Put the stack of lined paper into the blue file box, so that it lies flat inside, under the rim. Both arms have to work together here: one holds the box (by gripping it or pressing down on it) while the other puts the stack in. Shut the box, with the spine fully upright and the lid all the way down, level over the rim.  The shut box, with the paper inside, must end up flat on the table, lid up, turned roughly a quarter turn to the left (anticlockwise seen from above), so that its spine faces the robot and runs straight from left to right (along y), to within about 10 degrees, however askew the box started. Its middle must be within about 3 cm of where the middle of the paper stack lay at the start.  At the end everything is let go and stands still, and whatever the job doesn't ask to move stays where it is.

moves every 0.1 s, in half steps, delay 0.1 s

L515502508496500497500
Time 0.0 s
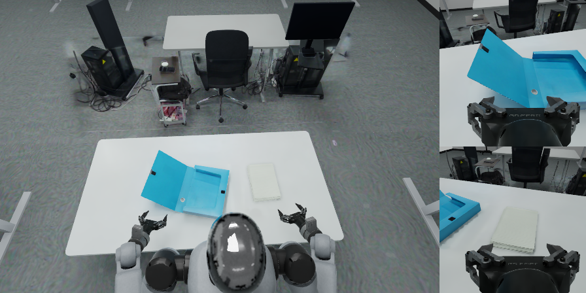C556 R591800352476557579595498530102e591762205 L420802345516558580598501480102e426754198

L530504516494502497500
L570502536489506494493e436516540
L597506547483508492493e337460571
L618506554481510489489
L619518546477512491493
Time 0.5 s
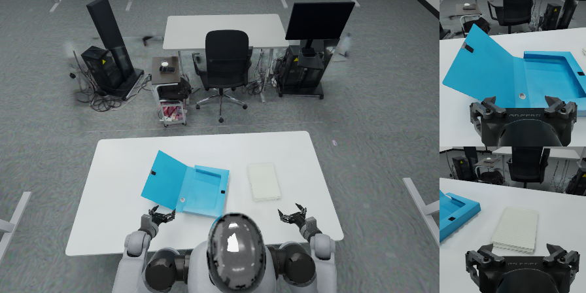C556 R591800352476557579595498530102e591762205 L437804354522566572597491479094e406753214

L618516550477512491490e347466695
L612514555479510493493e396494708
L606516554479508493490
L607514557479508491494
L609514559479510491491e503530688
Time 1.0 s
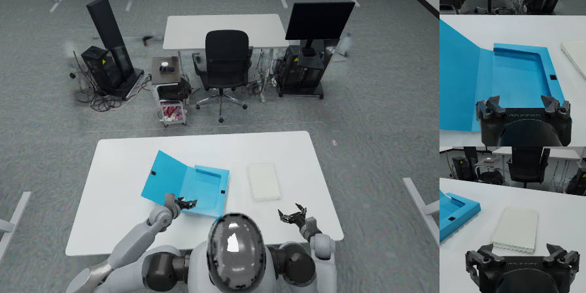C556 R591800352476557579595498530102e591762205 L464807366533576557594478475082e379750256

L609514563479508493493e522522685
L610516565477508491490e541526675
L612516565479508491493
L602518566479504493490
L607518561479504491493e572506629
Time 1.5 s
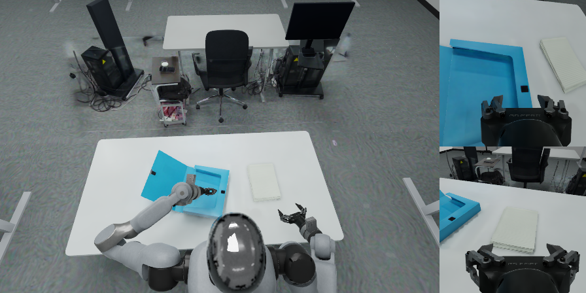C556 R591800352476557579595498530102e591762205 L494810379544581538589464473069e388758297

L603520562483500492492e578506611
L603524560485496494495
L608526555487490494494
L610526555489484494500
L609530547492476497500e598508566
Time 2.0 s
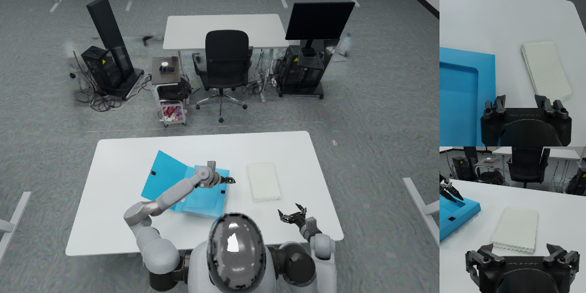C556 R591800352476557579595498530102e591762205 L526815395550582528587453483057e413763323

L611532545494472499500e603506556
L610536539498472502500
L610540539498468502500
L583554527498474502500
L558566518498484502500
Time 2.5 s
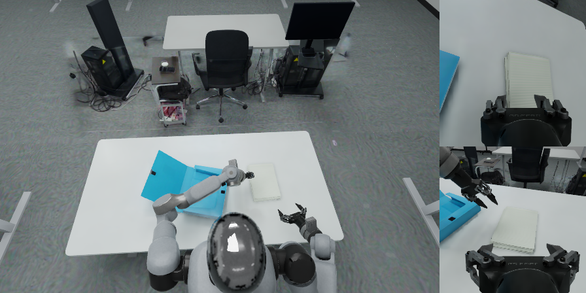C556 R591800352476557579595498530102e591762205 L554822404542582538588452506057e438768333

L525576511498490502500
L514572504
L500558502
L500538500
L502516500
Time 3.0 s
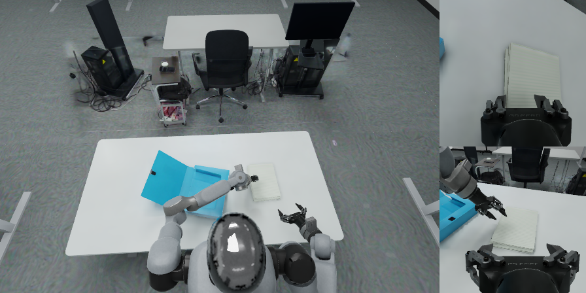C556 R591800352476557579595498530102e591762205 L558837406540583539588453510057e447771332

L502508498e499492506
Le497492508
hold
L496502503
L496502503
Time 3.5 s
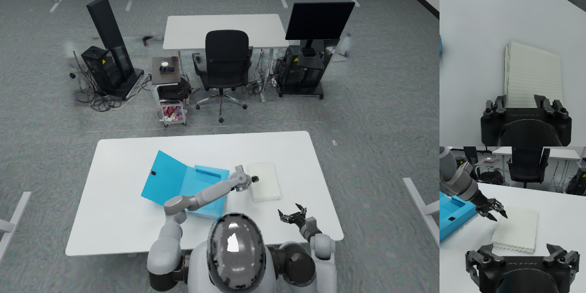C556 R591800352476557579595498530102e591762205 L558838406540583539588453510057e448771332

hold
hold
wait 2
L500504500
L500510502
L500514502
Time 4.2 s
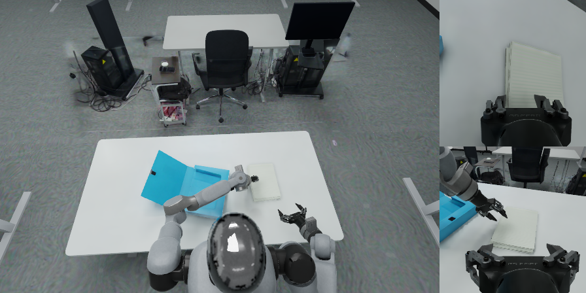C556 R591800352476557579595498530102e591762205 L558838406540583539588453510057e447770332

L500514502
L502514500e499492508
L502512498e499490510
L498510502
L498512502
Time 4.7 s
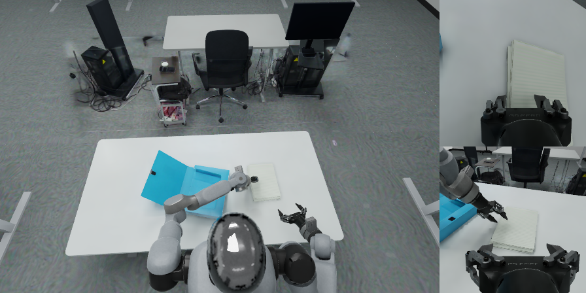C556 R591800352476557579595498530102e591762205 L558841407540583539588453510057e448769333

L500514500
L500514498
L503514496
L503512496e501492506
L501516496e501492508
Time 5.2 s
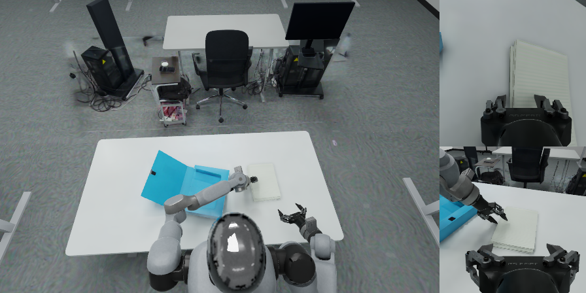C556 R591800352476557579595498530102e591762205 L558843408541582540587452510057e448769333

L500500500500500500500
L500500500
hold
hold
L500508498500500500479
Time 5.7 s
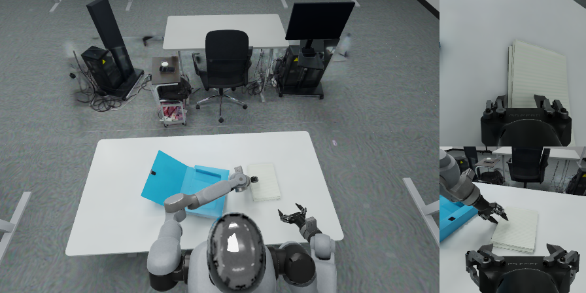C556 R591800352476557579595498530102e591762205 L558843408541582540587452510057e448768334

L500512498500500500479
L500510498500500500460
L503506496500502500460
L504502497500502500471
L504500499500500500489
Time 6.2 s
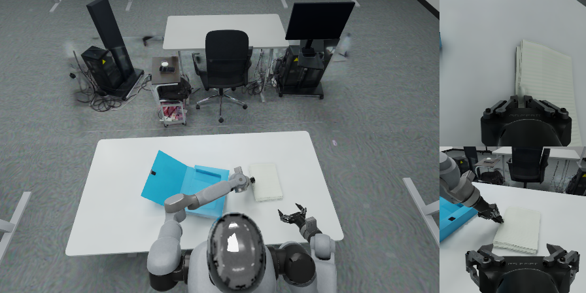C556 R591800352476557579595498530102e591762205 L558845408541582540587452510012e448769334

L504498499500500500489
L504498499500500500489
L504498499
hold
hold
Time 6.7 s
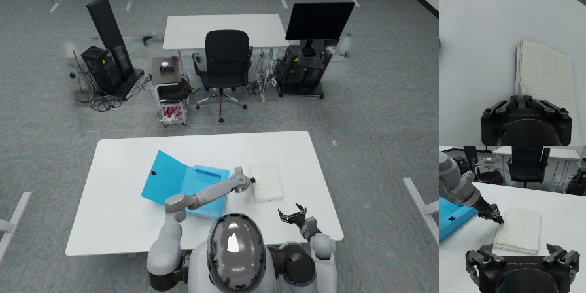C556 R591800352476557579595498530102e591762205 L558845407541582540587452510012e448768334

hold
L502474498
L506450497
L520420501
L528410504
L532406504
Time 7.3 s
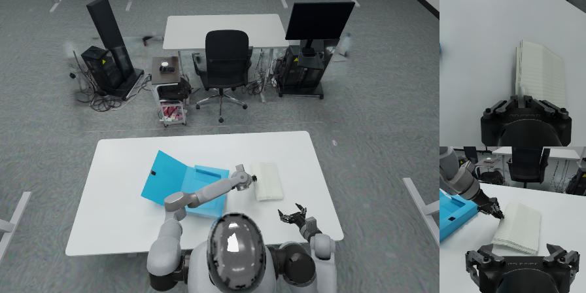C556 R591800352476557579595498530102e591762205 L560835407539583539588453511012e448766336

L532408502
L520428501
L514444502
L506472499
L504486499
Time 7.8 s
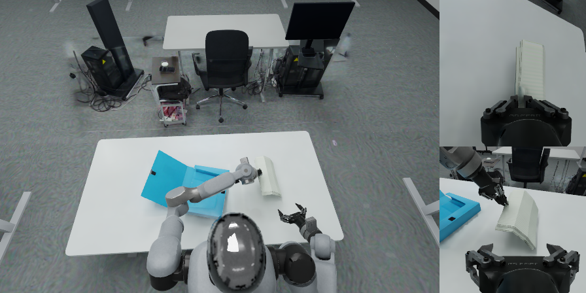C556 R591800352476557579595498530102e591762205 L564818408540583540587453511012e450761340

L502496498
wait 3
R488504502500498500500 L486490498500502502490
R477506505500494500500 L470484498501502504490
R448512509498486500500e543488508 L436464499503504510490
R430516513498482498500e558488516 L410450496500506514490
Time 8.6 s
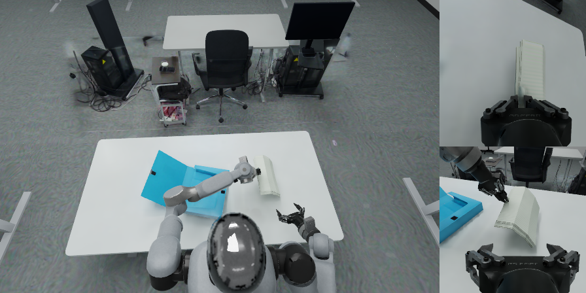C556 R588801352474557578595498533102e592762206 L560816407538584539589455510012e447759341

R412522512498478500500 L397438498502508514490
R409522514498478500500 L394440496502508516490
R409522516498478500500 L388448491502508518490e421448504
R411524516496478499500e556516550 L386452495504508519490e419444501
R411524514496478499500e559518558 L380468494503508521490
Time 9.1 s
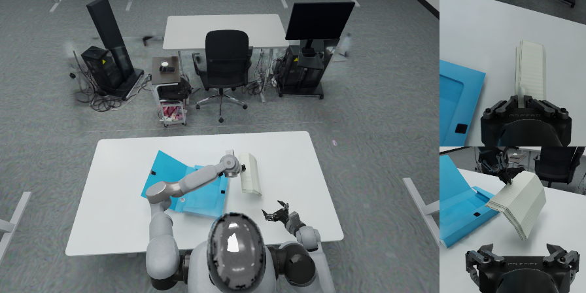C556 R565807356461560570586498550102e605764215 L529802406526589538596471504012e427749341

R411522514498476498500 L380478492502508518490
R411524514498478498500 L378486492502508518490
R413524517498478500500 L376488493501508520490e420444477
R411522516498478500500e536532581 L378490492501508520490e423436474
R415524517496478497500e533530585 L376492495501508520490
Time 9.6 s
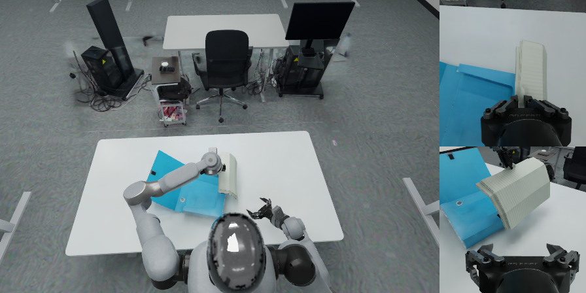C556 R543813360449561560575498566102e614771231 L497798405512592537599488497012e408738336

R413524515496478499500 L374498491501508520490
R413524517498478500500 L374496491501506520490
R413524515498478498500 L374494491501508522490e439450456
R413524515498478498500 L376494493501508520490e444446454
R418528513498480498500 L374494493501506520490
